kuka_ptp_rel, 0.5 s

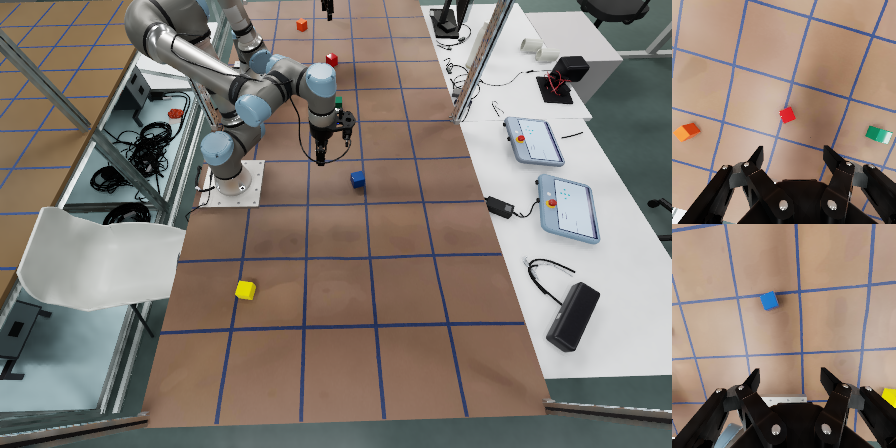R joints 58 -105 114 -95 -87 -28, 384 -442 247, -5 7 -100, -7 -100 -7, 88. L joints -61 -76 -114 -79 91 13, 407 452 254, 1 2 -100, 28 -96 -2, 88. Camera 427 -1143 1013, 0 49 -87, 100 -2 -1

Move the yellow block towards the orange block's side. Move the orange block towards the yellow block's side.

R: PTP_REL {A1 -20.13, A2 0.17, A3 4.96, A4 -6.10, A5 -1.28, A6 -18.73}
L: PTP_REL {A1 17.43, A2 -3.22, A3 -2.54, A4 5.02, A5 -0.90, A6 4.92}
